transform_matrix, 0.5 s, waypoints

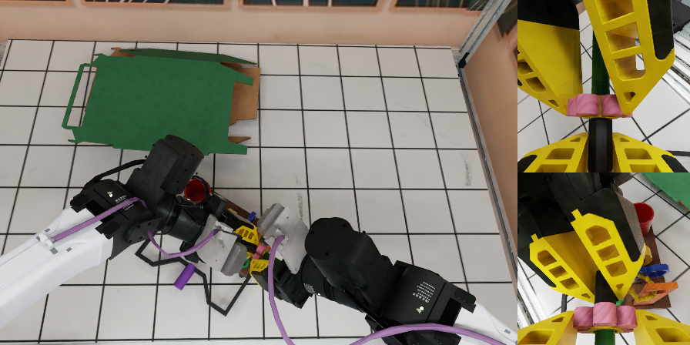R 179 -51 214, 42 64 -64, 80 -59 -6, 34. L 199 -26 198, -19 -83 -53, -79 45 -41, 13. Camera 1 -4 859, 44 -5 -90, -3 -100 5
right matrix: 0.419 0.804 0.422 0.179 0.487 -0.592 0.643 -0.051 0.766 -0.064 -0.639 0.214; gripper: 0.034
left matrix: -0.578 -0.794 -0.190 0.199 -0.341 0.446 -0.828 -0.026 0.741 -0.414 -0.528 0.198; gripper: 0.013

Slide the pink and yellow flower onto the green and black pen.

right matrix: 0.406 0.822 0.401 0.177 0.471 -0.563 0.679 -0.053 0.783 -0.087 -0.616 0.208; gripper: 0.023
left matrix: -0.571 -0.789 -0.228 0.199 -0.307 0.462 -0.832 -0.024 0.762 -0.405 -0.506 0.198; gripper: 0.000
